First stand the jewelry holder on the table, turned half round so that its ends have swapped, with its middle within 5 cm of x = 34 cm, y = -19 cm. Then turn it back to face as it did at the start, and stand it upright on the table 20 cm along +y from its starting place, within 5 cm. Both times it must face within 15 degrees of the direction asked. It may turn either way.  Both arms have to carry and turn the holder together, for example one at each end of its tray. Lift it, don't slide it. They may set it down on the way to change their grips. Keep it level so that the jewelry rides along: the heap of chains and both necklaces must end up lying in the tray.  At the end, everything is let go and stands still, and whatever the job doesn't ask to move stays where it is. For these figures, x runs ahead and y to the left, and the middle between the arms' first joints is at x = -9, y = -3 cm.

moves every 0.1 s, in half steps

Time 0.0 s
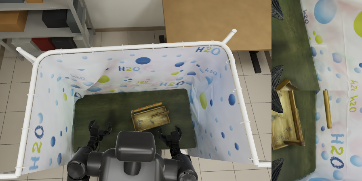C571 R558826295494560580600499508095e563751166 L442828304514559579598503480095e425753175

R490496507498494500462 L516502493494504498461
R481490513496486498462 L531504486486506497461
R467478526496476498467e578516530 L553500483480512493466e451512525
R459474530494470496482e592522543 L569498482477516489483e440522537
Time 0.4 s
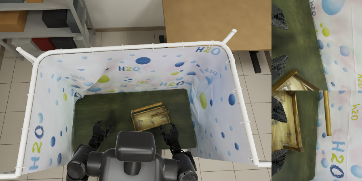C571 R554825297486564575598500519059e571754169 L450830300521569570597496475059e421755177

R469476528498476496495 L552494489484514495500
R467474530498476498500 L554494491486514495500
R461480528492470498500 L565500487482516491500
R470474532498476498500 L554496493488514493500e478536543
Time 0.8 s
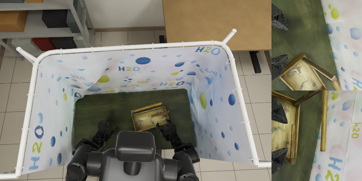C571 R547821302473568568593500537057e582759179 L462831296531576557593487466057e416761185

R472474533498476498500 L554494497490514495500e478536549
R461480528492470498500 L562502489486518493500
R474476533498478496500 L552496497492514492500
R472474533498476498500 L550498499492514494500
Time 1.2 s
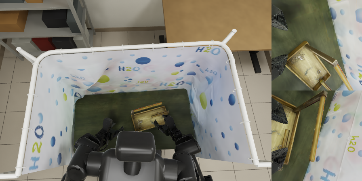C571 R540818306463572558585502553057e590765193 L472831293540580546589479458057e414768194

R461478528492468498500 L566504491490518495500
R480480531496478496500 L550498499496512494500e494528544
R480480531496478498500 L552500499496512494500e490524547
R467484526490470501500e546498612 L558508497494518496500
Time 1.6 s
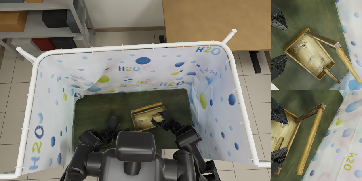C571 R533816309452576544573506568057e597769211 L484832291547580536583473451057e415774203

R481484529496480498500e536492586 L544502500498514496500
R488484533496478496500 L546502504500514496500
R471488525488468499500 L564506499500520498500
R487486529496480496500 L544502502502514498500
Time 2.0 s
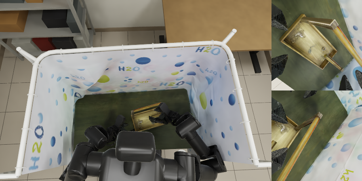C571 R528814314446578530560511579057e604766231 L495833291553579530576471442057e416779212

R487486529496480498500 L542502504504514500500e484510545
R473490519488470501500 L556508503506518500500e487514561
R478486533488466499500 L569506511512524501500
R478486535488466499500 L569506511514524503500
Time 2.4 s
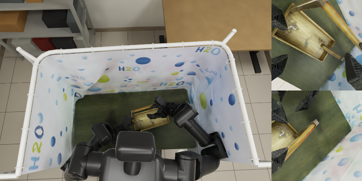C571 R522812316440580510541520589057e606760248 L506834292556578527568475431057e415781223

R482488535490466499500 L569504517516524505500
R480490533488466501500 L565506519518524507500
R484494531488468501500 L563504523524524509500
R481494529488468503500 L561506525527524513500
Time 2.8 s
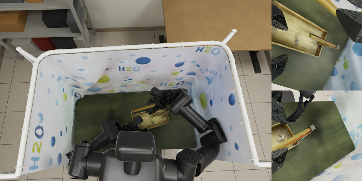C571 R518811320439578486517530594057e603753265 L519836296556577530556491418057e418784237

R483496523488468503500 L557506525527524515500
R485500523488470503500 L556504529529522517500
R487500519488474503500 L548504530531520516500
R489502517490476503500 L543502526529520517500e532494572
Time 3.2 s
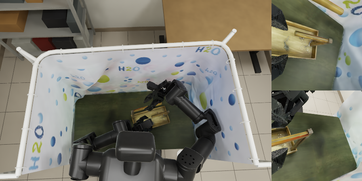C571 R515811323442574466495539592057e596749277 L529837302552577538543515411057e424784250

R495502512494486502500 L527502517517512511500e521494551
R497502510494490502500 L523500519515510511500
R496502506494486502500 L519504519519510513500
R494504506494486502500 L523500517519510511500
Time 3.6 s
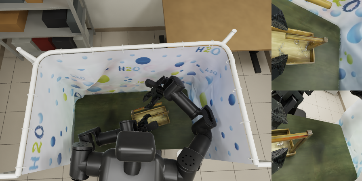C571 R514811325444571456485543589057e591748282 L534838306548576544535529411057e428783259

R496502504496492502500 L512502509510506507500
R498502504498494500500 L511500511508506506500
R498502502498494500500e491486514 L509502514510506507500
R496502502498494502500e491484516 L511500511510504507500
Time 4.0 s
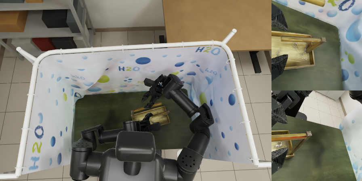C571 R513812325446569452480545587057e588747284 L536838308546575547530537412057e432782263

R502502506498494500500 L510500509508504508500
R500502504496492500500 L510500509508506508500e517490527
R498502502496492502500 L511500511510504507500e516490529
L507500510506502506500
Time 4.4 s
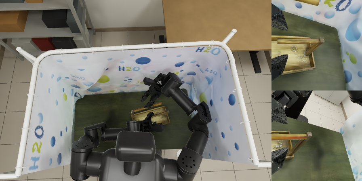C571 R513812326447567448475546585057e585746287 L538838310544574551526544414057e435781267

Re500492506
Re502490504
R504500504
hold
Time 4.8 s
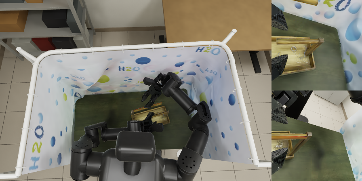C571 R513812326448567448475546585057e585745287 L538838310543575551525544414057e436781267

hold
hold
hold
hold
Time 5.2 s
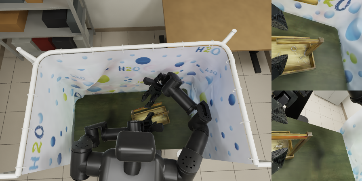C571 R513812326448567448475547585057e585745287 L538838310543575551525544414057e436781267

hold
R485520487 L509516514
R473538475 L517532527
R466544462 L518536533
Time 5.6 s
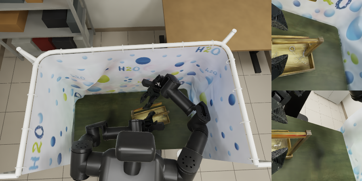C571 R510816323447568449476546585057e585747286 L540842313544575550525543413057e437780269

R470538465 L518532529
R479528475 L513524521
R485520481500500500478 L509516516502500500477
R487518485500500500478 L507514512502500500477
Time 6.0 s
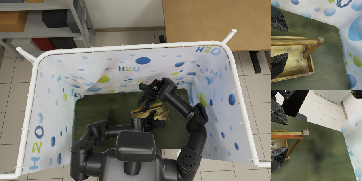C571 R506821319447567449476546585046e584750285 L543847317543575551525544414046e440779270

R493510490500498500460 L504508506500500500460
R498506494500500500466 L502502504500500500466
R498502498500500500477 L502498502502500498477
R500500498500500498490e500494504 L500498500500500498491
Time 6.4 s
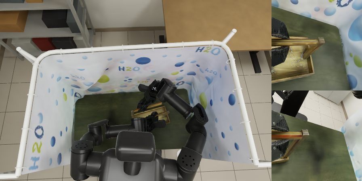C571 R505822318447568449476546585018e583751285 L543848317544574551525544414016e440779271

R500502498500500500490 L500498500500500500491
R500502498500500500490 L500498500500500500491
R500476498 L502474502
R500452498 L502452502
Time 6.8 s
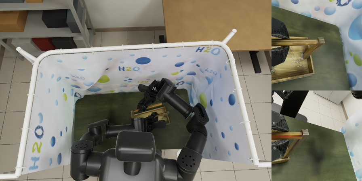C571 R505820318447568448476546585018e584750285 L543846316543575550524543413016e440779271

R500462504 L502458508
R500484504 L502482508
L502494504
L502494504
L502494504
L502496504
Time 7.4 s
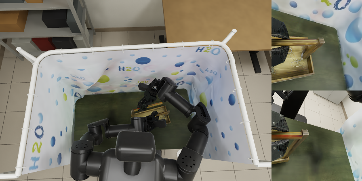C571 R505817318447568449476546585018e586748285 L543842317543575550525544413016e440779272

L502496504
L500496502
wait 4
R498492504500504500490 L498490500500504500490
R497482510500508500490 L498480500500508500490
R495482524500518500490 L494480502502520500490
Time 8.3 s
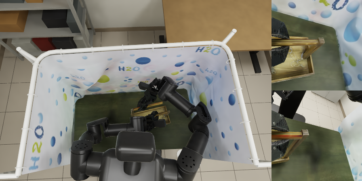C571 R505814320445568451480546586018e586747285 L543840317546575548521543412016e437777274

R492486534500528500490 L490484501502528500490
R490492539500532502490 L484492499502534500490
R492496540500534502490 L482496497502538500490
R494498540500536502490 L478498497502538502490
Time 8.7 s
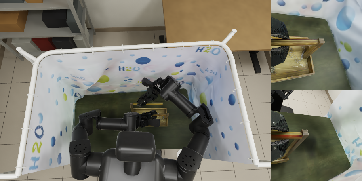C571 R503813329435568466502546589018e588749283 L539839316557575535499543410016e426768284

R496496538500536502490 L478498497502538502490
R498498536500536500490 L478500495502538500490
R498498536500536502490 L476500497502538500490
R500498532500536502490 L474502495502538500490
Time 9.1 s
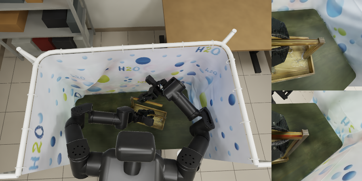C571 R504813337428568486527546585018e590752279 L535838315565574519474544414016e416758291

R502498530500536502490 L474500495500536500490
R501496528500536502490 L472502495500536502490
R503498528500536502490 L470502498502536502490
R503498526500536504490 L468502498500536502490
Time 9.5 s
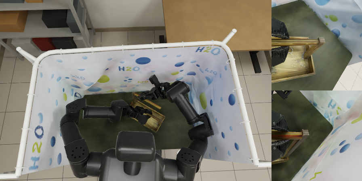C571 R505813343427569506549545575018e589759273 L530838314567574501452544424016e411750294

R503498522500536504490 L468504496500538500490
R505498520500536504490 L468504498500538500490
R505498518500536504490 L466504496500536502490
R507498514498536504490 L466504498500536502490e510496507
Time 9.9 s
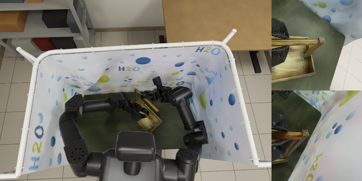C571 R508813348431568525567545559018e584769265 L523838313565574482433544441016e412747297

R507498512498538502490 L466504498500536502490e518500509
R507498510500538504490 L466502498500536500490
R505498510500536504490e457538450 L464504500500536500490
R504506504500536504490e467530452 L466510498498534502490
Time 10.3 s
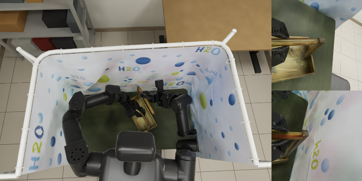C571 R510813351441568543580545539018e574777255 L516838313558574466420545461016e418746300

R506510502500534504490 L468516500500532502490
R504522498498522504490 L476528499500524500490
R498530498498514504490 L484536499498514502490
R498534496498506502490e529498480 L492538496
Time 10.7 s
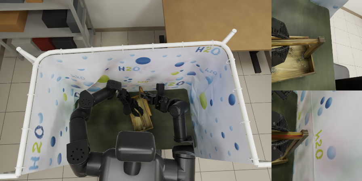C571 R511818351447567552585546526018e570781248 L511843313552574458414544473017e428749301

R496534494e542490490 L496536494
R502528496 L502526494
R500520496 L500520494
R500512498500500498528 L500512496500500500529
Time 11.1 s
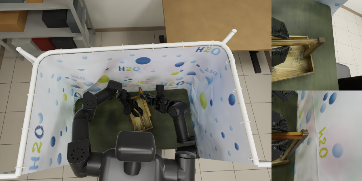C571 R511821351447567552584547526020e575780247 L512847313552574458414544473019e432751300

R500510496500500498528e518494501 L500508494500500500529
R503506486494496498522e524490507 L499506490504496504523
R515510475488494497508 L497508488510492507509
R519504473484494499500 L499502480519492511500e417490486
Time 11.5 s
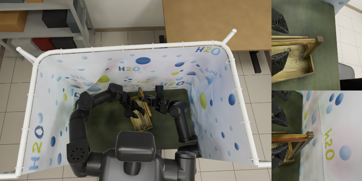C571 R511823346445570545584548527044e578779248 L512848312550579465414543473044e425750300

R520504467482492499500 L503500478523488515500e421492480
R519500473484492499500e533478526 L509496472523488515500
R517500475486492499500e541474526 L503500472523490519500
R525508477486492495500 L501502472523490519500
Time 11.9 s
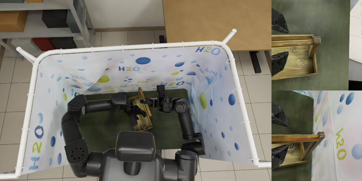C571 R513823339442575533582551526044e583775252 L513848310542590486411537472044e414749297

R517506477486494497500 L501504472523490519500
R513502481488494499500 L499506472521490521500
R511502481488494499500e539470522 L501506472521490521500
R513502483488494499500e547464524 L501506472521492521500
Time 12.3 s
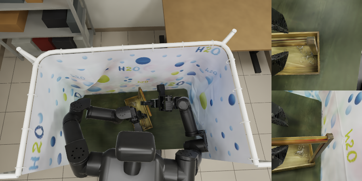C571 R514822334440577522580555525044e587772256 L513848308528596507409529471044e416751296

R525510483490494495500 L499506472519494519500
R516504493494498496500 L499506478511498511500
R508502494496498498500e525478513 L495508482511498511500
R507502488494496498500e531472514 L492508492515494517500e536522494
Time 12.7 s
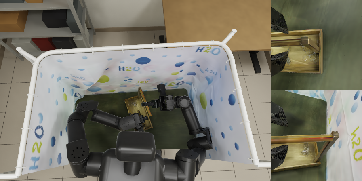C571 R515822331440578516579555525044e591768259 L514847306518596520407523471044e424754297

R515506487494494496500 L497510480513496515500e544526494
R514504491494496498500 L497510482515496515500
R509502490492496498500 L493510486517496519500
R508504494494498498500e521476513 L495510486511498513500
